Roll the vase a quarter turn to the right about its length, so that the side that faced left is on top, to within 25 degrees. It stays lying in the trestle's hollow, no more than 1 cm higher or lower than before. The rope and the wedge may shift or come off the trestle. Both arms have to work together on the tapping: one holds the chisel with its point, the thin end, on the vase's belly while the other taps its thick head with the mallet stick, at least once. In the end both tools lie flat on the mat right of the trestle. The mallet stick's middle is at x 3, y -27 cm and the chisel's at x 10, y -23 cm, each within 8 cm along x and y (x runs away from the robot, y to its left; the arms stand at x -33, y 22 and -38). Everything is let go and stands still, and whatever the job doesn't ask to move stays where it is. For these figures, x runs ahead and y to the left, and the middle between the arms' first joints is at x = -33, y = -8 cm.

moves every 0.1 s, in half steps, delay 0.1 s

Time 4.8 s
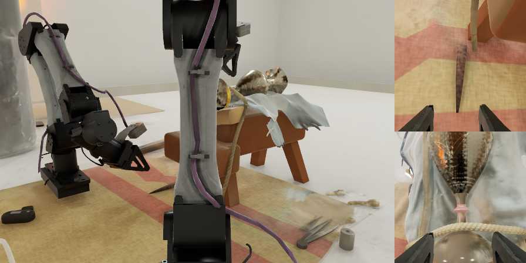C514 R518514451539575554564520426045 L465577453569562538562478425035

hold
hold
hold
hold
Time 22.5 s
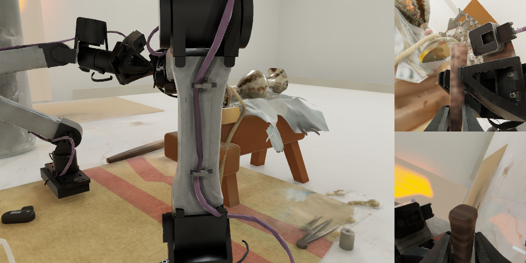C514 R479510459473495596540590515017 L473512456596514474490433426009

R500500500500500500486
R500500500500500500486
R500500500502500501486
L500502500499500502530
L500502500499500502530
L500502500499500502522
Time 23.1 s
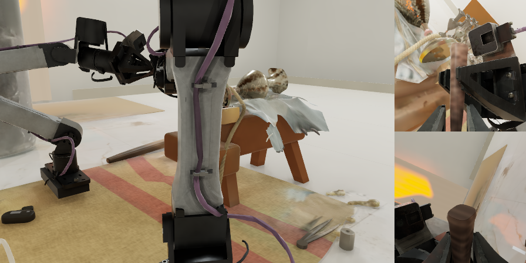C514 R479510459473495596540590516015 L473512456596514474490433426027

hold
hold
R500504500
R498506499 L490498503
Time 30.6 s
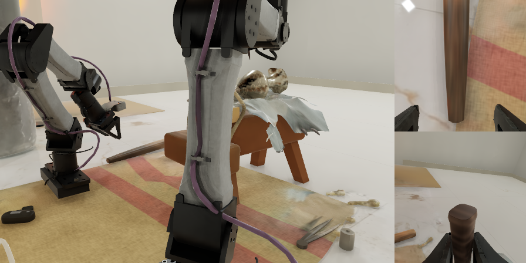C514 R532490473480497598595477519015 L429573516537582544577499436058

L501502496
L501502496
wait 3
L505510504
L509520512
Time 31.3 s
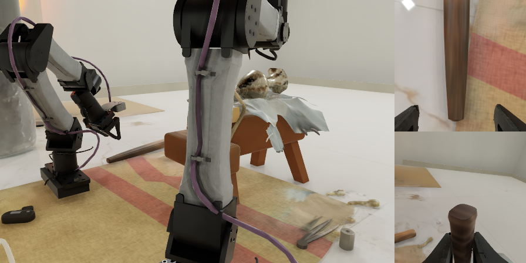C514 R532490473480497598595477519015 L429573516536583543577499437058

L520542527
L526554545
L524540548508500499500
L524538558514498498500
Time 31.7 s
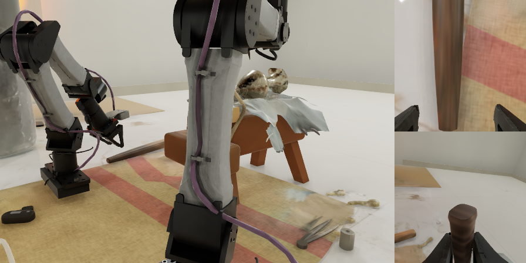C514 R532490473480497598595477519015 L431582516536586536577495436058

L528534569520498497500
L524526558518498496500
L520524550517498498500
L517516550520498497500
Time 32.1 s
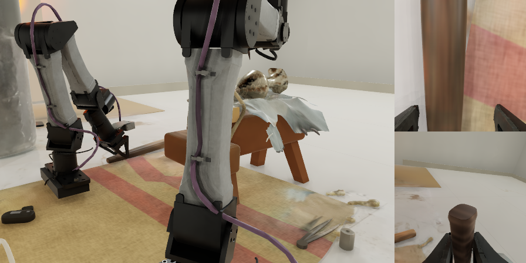C514 R532490473480497598595477519015 L434591520535586536577495436058

L517516543515498496500
L511514531512498497500
L510500527512498497500
L506496522511500498500
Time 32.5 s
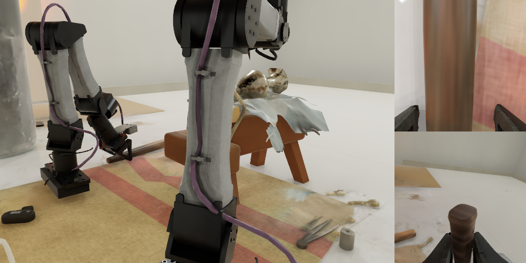C514 R532490473480497598595477519015 L436595524536585539577497437058

L505496516508500499500
L503496512
L503498510
L502498507
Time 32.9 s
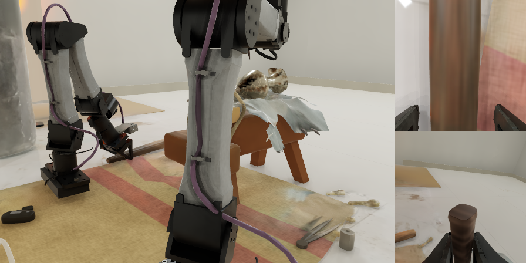C514 R532490473480497598595477519015 L436594526536583542577498437058

L502498507
L502498504
hold
hold
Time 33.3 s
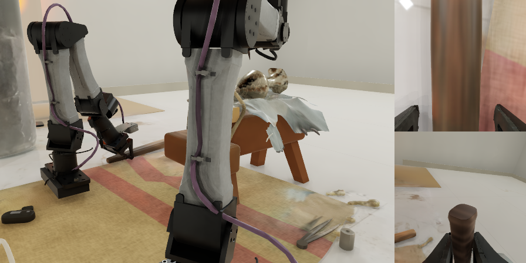C514 R532490473480497598595477519015 L437594526536583543577499437058

L500500500500500500460
L500500500500500500460
L500500500500500500460
L501502498498500499468
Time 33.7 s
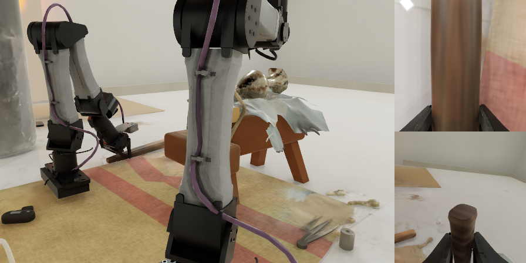C514 R532490473480497598595477519015 L437594526536583543577499437034

L501500498498500499468
L501500498498500499468
L501488498
L501476498
L504446495500502500490
L511418496501506498490
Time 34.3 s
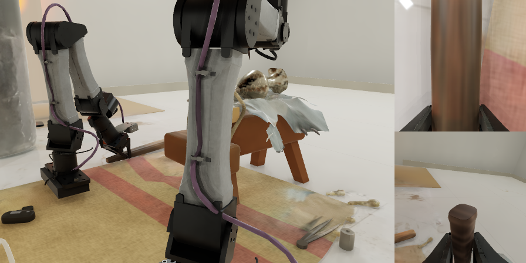C514 R532490473480497598595477519015 L436593525536583542578499437034

L513420502504506498490
L523416500506510495490
L529422485504514495490
L535416477504518495490
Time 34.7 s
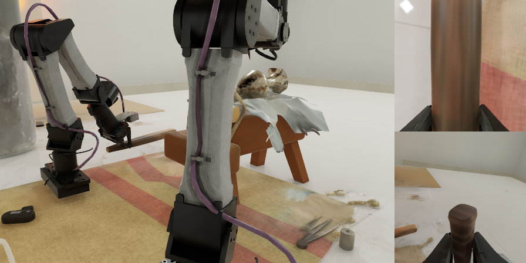C514 R532490473480497598595477519015 L438582524537583542575499434034

L542404477509520492490
L545400477510522490490
L547402471510524490490
L536426479506518492490
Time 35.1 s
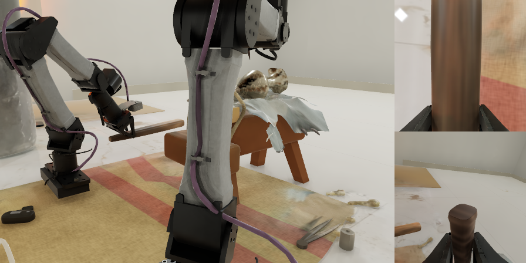C514 R532490473480497598595477519015 L443572520542581541569501428034

L535424477506518492490
L536420475506520492490
L543402470508524489490
L536412482511518488490
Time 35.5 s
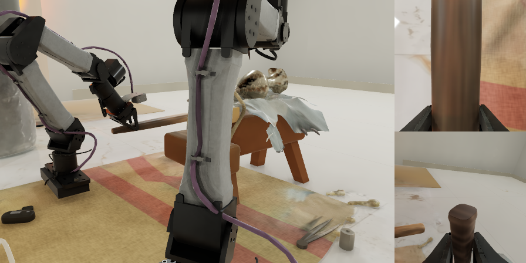C514 R532490473480497598595477519015 L448564515546581537563500422034

L534412478510518487490
L533414470507522490490
L538400463508524489490
L532412474510520487490
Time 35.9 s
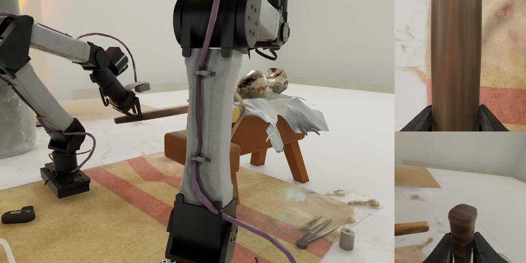C514 R532490473480497598595477519015 L452554511550580534556500417034

L530412470510520487490
L528412463507522490490
L533398457507526490490
L527412470510522490490
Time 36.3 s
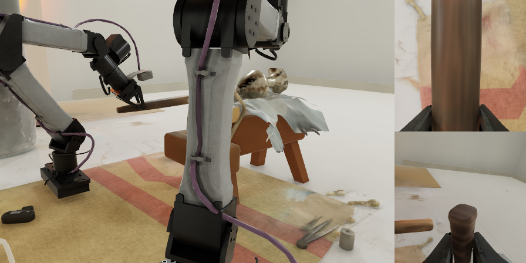C514 R532490473480497598595477519015 L456544507555578530548500412034

L525416466508522489490
L523420460507522490490
L527404450507526490490
L524416465508522489490
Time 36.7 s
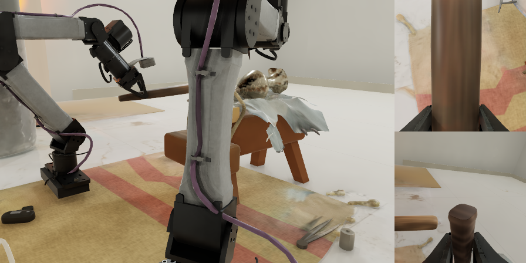C514 R532490473480497598595477519015 L460534501558577526539501408034

R500502500 L522420464507520488490
R500504500 L523424457506522489490
R500506500 L527408448506526489490
R500508500 L521418463507520488490
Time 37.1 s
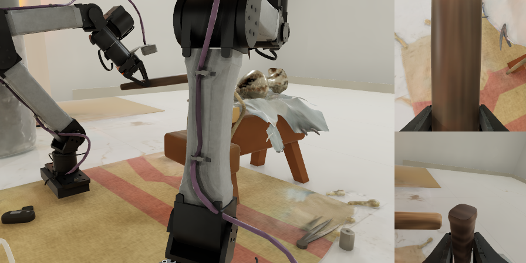C514 R532490473480497598595477518015 L464523494563575520528502404034

R502514501 L518420463507518488490
R503522502 L518424456506520489490
R505530504 L524410445507524488490
R503532502 L518422463508516486490
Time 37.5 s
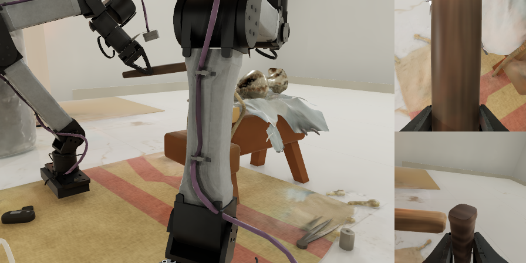C514 R532489473480495598595475518015 L467514488566573513517503401034

R505540504 L515424464508514486490
R506542502 L515424461507514488490
R506544502 L522410451508518486490
R507538500 L515424466506512485490
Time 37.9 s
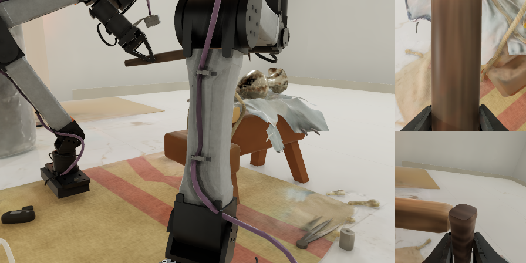C514 R532492474480495598595476518015 L470506482569572509509504400034

R507536500496500499490 L516430469506510485490
R507534500 L516438472506508489490
R506536499 L523434470507510488490
R504538501 L518438476506508485490
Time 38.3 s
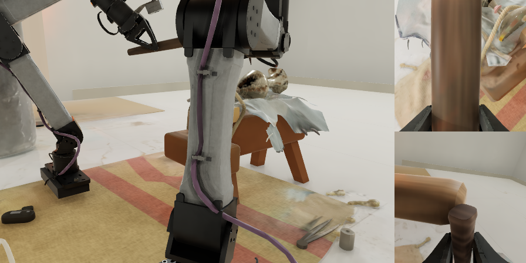C514 R533493474481495598595475518015 L473499477571570505502505400034

R498542503493498502490 L524446478506510482490
R492540504493496502490 L528452483505508484490
R490540503493496502490 L535456484505510484490
R490534503494496501490 L533458490505506484490
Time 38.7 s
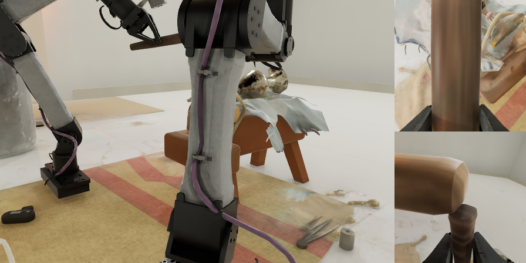C514 R536496474482495598595475516015 L476496474571571503498506400034

R492530501 L526456495504502481490
R492524501 L518454499504500481490
R493524500 L520456503506500479490
R494528501 L525458504506500479490
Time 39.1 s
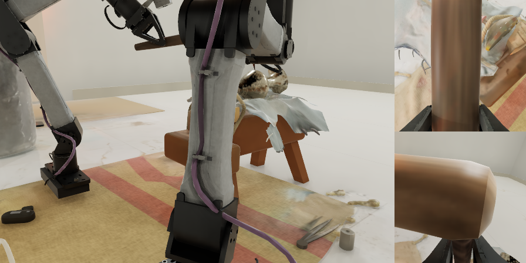C514 R535497474481496598595475517015 L479496472570571501496506400034

R494530501 L528460503507500480490
R494530501 L525462504506500482490
R494528501 L519462504506498482490
R494528501495500504490 L514460505504498481490
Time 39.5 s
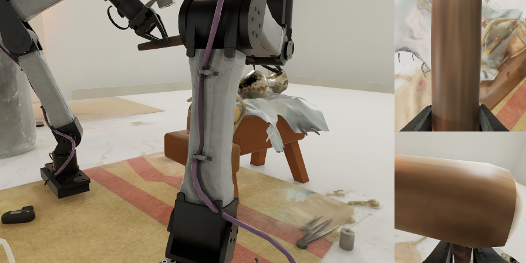C514 R535497474481495598595474517015 L481496472571571501495506400034

R494528501495500504490 L509460504504498481490
R496526502493500502490 L509460504504498481490
R496526502492498504490 L509460504504500481490
R496526502491498506490 L508462503505500484490
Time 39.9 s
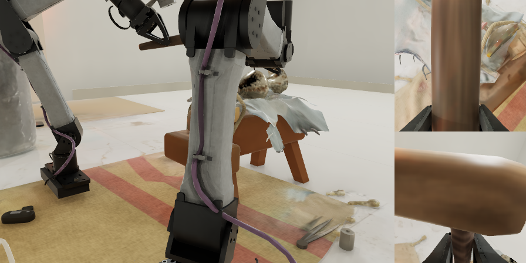C514 R535497474481494598595473517015 L482496472572570502496507400034

R496524502491498506490 L503468502504500488490
R499524502491500506490 L498476499502500491490
R499524502491500506490 L497486500
R502522501491500506490
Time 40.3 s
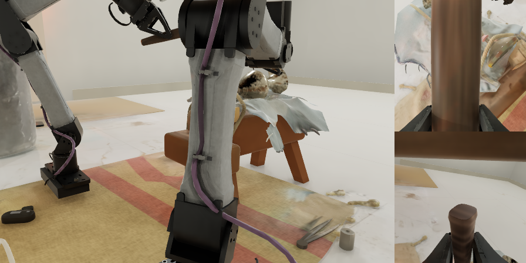C514 R534497474480494598595473518015 L483491472576565503497508400034

R506520502492502504490
R507518500494502505490 L501504498
R507516500495502504490 L500504500
R507516500495502504490 L500504500
R504516501495502504490 L500506500
R503514502495502504490 L501506498
R503514502495502504490 L501506498
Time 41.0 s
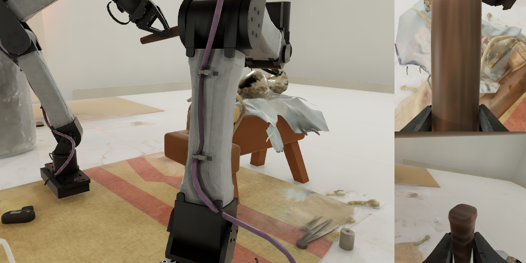C514 R533498474479494598594473519015 L482491472577564503497509400034

R505514504495502504490 L500506500
R505512504495502504490 L500506500
R506512502 L498504499
R506512502 L498504499
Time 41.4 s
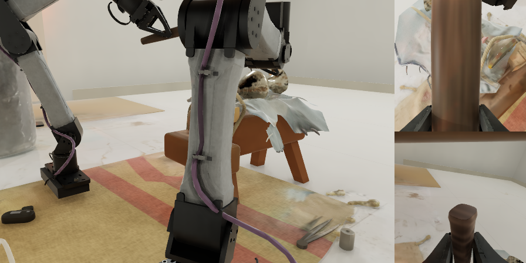C514 R533498474479494598595474519015 L483491472576565503497508400034

R503512502 L498504499
R503512502
R506512502
R506512502
R506512502
R506512502
R506512502 L504520501
R506512502 L509540502
R506512502 L516562502
R506512502 L522566504
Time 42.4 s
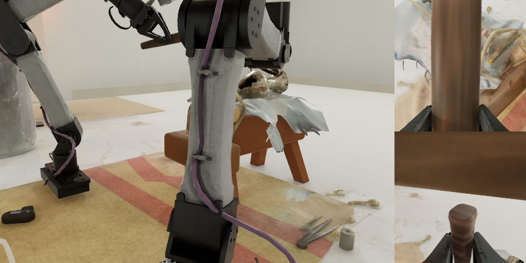C514 R533498474479494598595474519015 L483499472573568502496507400034

R506512502 L521538506503500490490
R506510502 L514528505504500495490
R503510502 L503488502
R504510501 L491456498
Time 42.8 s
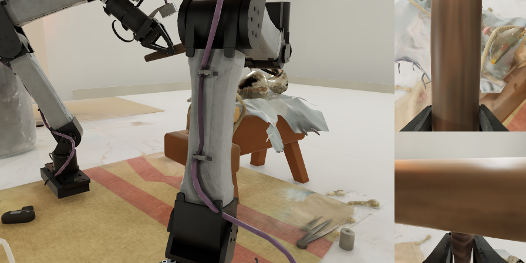C514 R533498474479495598595474519015 L485502472577564502496508400034

R504510501 L482428497
R504510501 L475410494
R503510502 L481472498
R503510502 L493542502501498506490
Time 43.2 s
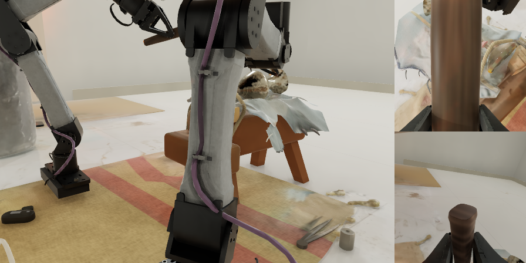C514 R533498474479495598595474519015 L484487472579561503496509401034

R506510502 L499570504499498512490
R506510502 L511570508
R503510502 L523552512503498492490
R506510502 L523546512504498491490
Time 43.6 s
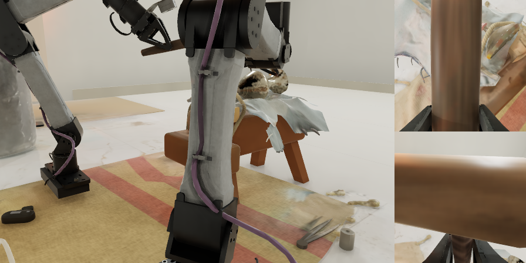C514 R533498474479495598595474519015 L483500472574567501495507400034

R506510502 L516530509505498494490
R506510502 L511522508
R503510502 L499484504
R503510502 L486450502
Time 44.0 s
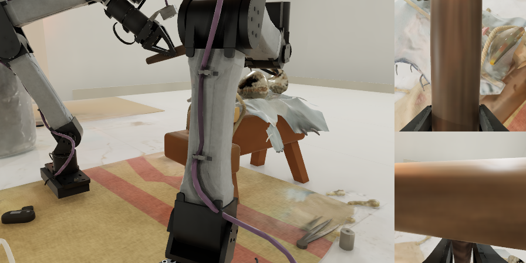C514 R533498474479495598595474519015 L485503472577563501495508400034

R504510501 L477424500
R506510502 L474412498
R504510501 L472436497
R503510502 L475464496500498507490
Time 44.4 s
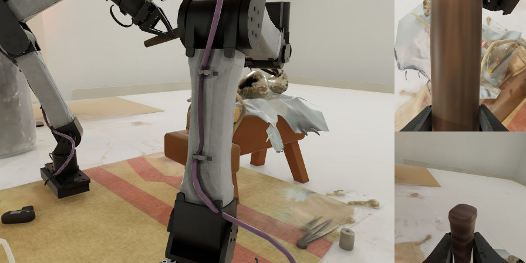C514 R533498474479495598595474519015 L484489472579561503496509400034

R503510502 L481496498499498512490
R506510502 L487508500499498512490
R506510502 L492510501500498507490
R506510502 L496504502
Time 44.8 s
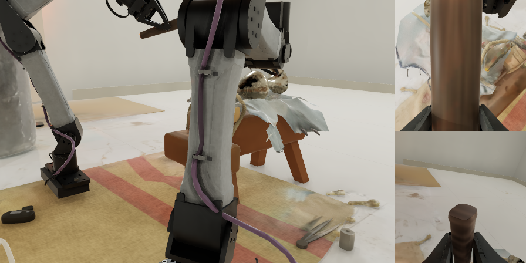C514 R533498474479495598595474519015 L482487471577564502496508400034

R503510502 L498500503
R503510502 L498498503
R506510502 L498498503
R504510501 L498498503
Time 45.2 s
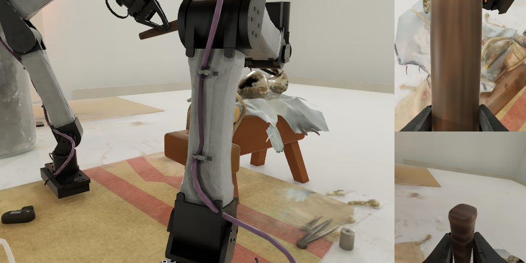C514 R533498474479495598595474519015 L482487471576565502496508400034

R503510502
R504510501
R503510502
R506510502
R505510504
R502502497
R502492491
R508482473492504504490
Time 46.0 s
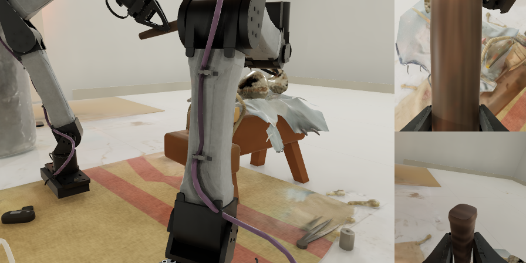C514 R533498473479495598595475519015 L481487472576565503497508400034

R514470455491506506490
R531468436484512511490
R547466421484518515490
R544464435490516510490
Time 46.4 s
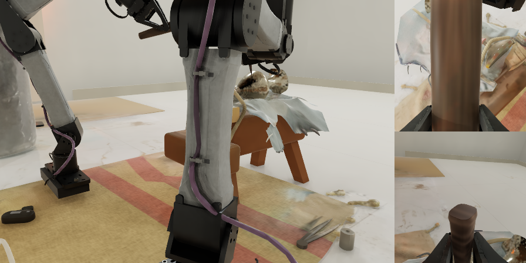C514 R535502468482507598597486519015 L481487471576565503497508400034

R537444438498514506490
R532414434506512499490
R523388442516508492490
R533382443517510490490
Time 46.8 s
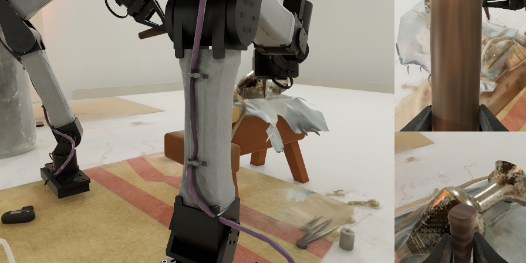C514 R544514458491530595600505508015 L481487471576565503497508400034

R537386448516510492490
R532382461520508487490
R539388465518508489490
R541394469517508488490
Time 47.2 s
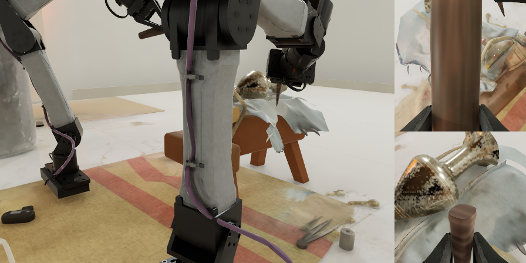C514 R551519448496542591599517497015 L481487471576565503497508400033

R540392477519506484490
R548408483516506485490
R553428490512506487490
R554432498512506484490
